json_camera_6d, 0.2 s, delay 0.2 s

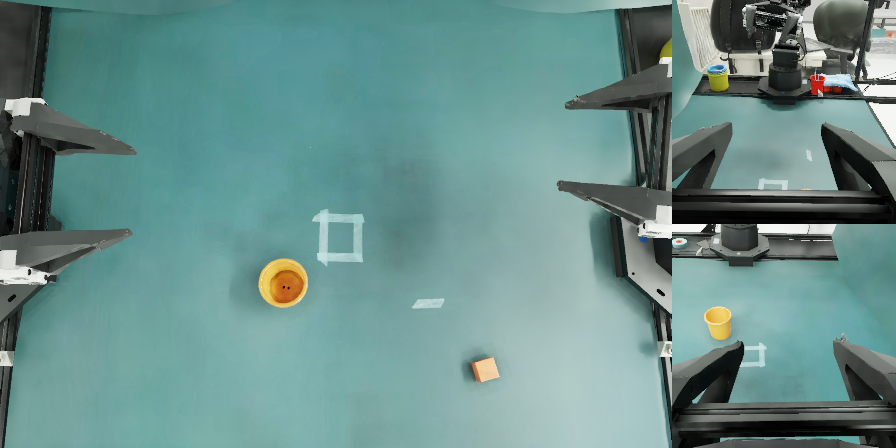R 215 -71 537, -95 -9 31, 13 -99 9, 66. L -182 -28 499, 100 -2 5, 3 97 -23, 66. Camera 790, 0 -21 -98
{"right": {"position": [0.215, -0.071, 0.537], "rotation": [-0.294, -0.124, -0.948, 0.126, -0.988, 0.090], "gripper": 0.066}, "left": {"position": [-0.182, -0.028, 0.499], "rotation": [0.048, -0.229, -0.972, 0.028, 0.973, -0.227], "gripper": 0.066}}

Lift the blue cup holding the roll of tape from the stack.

{"right": {"position": [0.243, -0.120, 0.553], "rotation": [-0.546, -0.183, -0.818, 0.250, -0.967, 0.049], "gripper": 0.066}, "left": {"position": [-0.182, -0.028, 0.499], "rotation": [0.048, -0.229, -0.972, 0.028, 0.973, -0.227], "gripper": 0.066}}
